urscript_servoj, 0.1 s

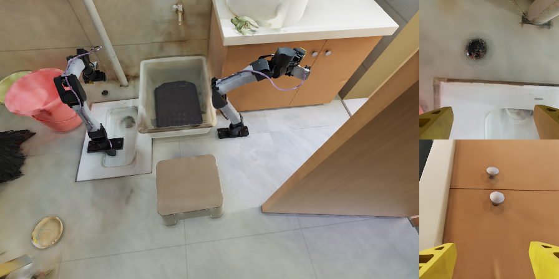R joints -94 60 90 -39 -34 81, 75 -684 499, 50 -85 -13, -12 8 -99, 60. L joints 5 99 86 -58 1 1, 390 432 167, 32 1 -95, 7 -100 2, 68. Camera -695 -140 1164, 50 -8 -86, -12 -99 2
servoj([-1.6331, 1.0500, 1.5708, -0.6801, -0.5880, 1.4204]) # right
rq_move(92) # right
servoj([0.0850, 1.7281, 1.5063, -1.0163, 0.0180, 0.0120]) # left
rq_move(71) # left

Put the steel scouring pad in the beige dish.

servoj([-1.6864, 1.1365, 1.4991, -0.4316, -0.7582, 1.4808]) # right
rq_move(96) # right
servoj([0.1010, 1.8075, 1.4810, -0.9205, 0.0031, -0.0025]) # left
rq_move(72) # left
